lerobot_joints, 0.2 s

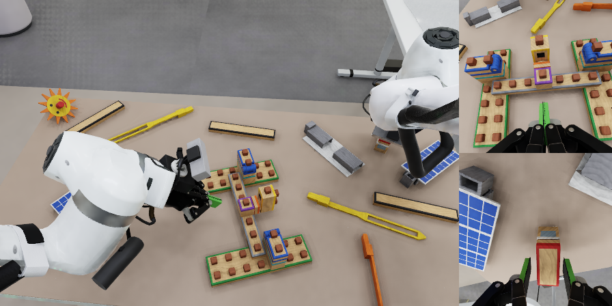R joints 12 19 -10 -111 -6 143 -149, 678 -406 60, 23 -11 -97, 40 92 -1, 48. L joints -65 -10 22 -146 -88 163 113, 395 38 94, 22 -68 -70, -95 -31 0, 0. Camera 7 -29 738, 63 5 -77, 8 -100 0
{"right_j1.pos": 11.7, "right_j2.pos": 19.0, "right_j3.pos": -9.6, "right_j4.pos": -110.5, "right_j5.pos": -5.9, "right_j6.pos": 143.2, "right_j7.pos": -148.9, "right_grip.pos": 55, "left_j1.pos": -64.9, "left_j2.pos": -10.1, "left_j3.pos": 22.0, "left_j4.pos": -146.0, "left_j5.pos": -87.6, "left_j6.pos": 163.4, "left_j7.pos": 113.2, "left_grip.pos": 0}

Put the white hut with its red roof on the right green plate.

{"right_j1.pos": 11.4, "right_j2.pos": 20.1, "right_j3.pos": -9.4, "right_j4.pos": -110.0, "right_j5.pos": -5.4, "right_j6.pos": 143.9, "right_j7.pos": -149.3, "right_grip.pos": 55, "left_j1.pos": -64.9, "left_j2.pos": -10.1, "left_j3.pos": 22.0, "left_j4.pos": -146.0, "left_j5.pos": -87.6, "left_j6.pos": 163.4, "left_j7.pos": 113.2, "left_grip.pos": 0}
